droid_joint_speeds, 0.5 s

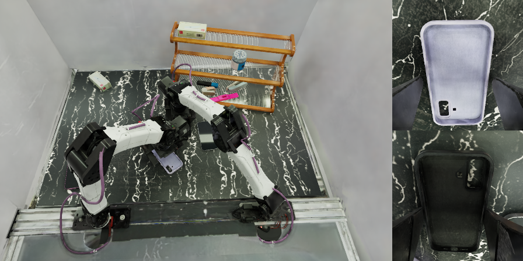R joints 39 146 134 -64 12 34, 415 8 19, 31 -3 -95, 7 -100 5, 75. L joints -48 106 69 -51 -23 -84, 245 81 21, 31 24 -92, 60 -80 -1, 90. Camera -174 -20 898, 52 -3 -86, -4 -100 1

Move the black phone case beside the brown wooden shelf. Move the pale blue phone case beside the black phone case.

[0.00, -0.01, -0.01, 0.00, 0.00, 0.00, 0.62, 0.03, -0.17, 0.21, -0.36, 0.00, 0.05, 0.00]
